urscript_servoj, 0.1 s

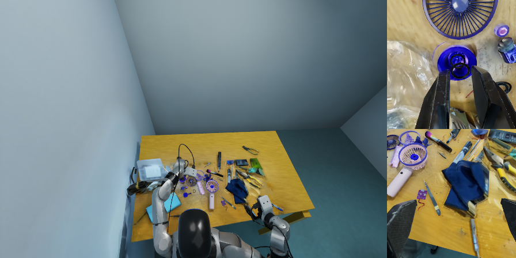R joints 38 -63 -98 -34 64 84 58, 161 -290 166, 75 29 -60, 33 -94 -4, 82. L joints -113 28 -112 39 -40 24 -77, 358 69 42, -1 0 -100, -98 17 1, 18. Camera -51 8 990, 65 -2 -76, -4 -100 -1
servoj([0.6657, -1.0912, -1.7058, -0.5999, 1.1132, 1.4694, 1.0071]) # right
rq_move(0) # right
servoj([-1.9806, 0.4927, -1.9596, 0.6844, -0.7010, 0.4148, -1.3509]) # left
rq_move(200) # left

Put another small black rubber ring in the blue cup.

servoj([-1.9891, 0.4960, -1.9636, 0.6847, -0.6960, 0.4163, -1.3525]) # left
rq_move(220) # left
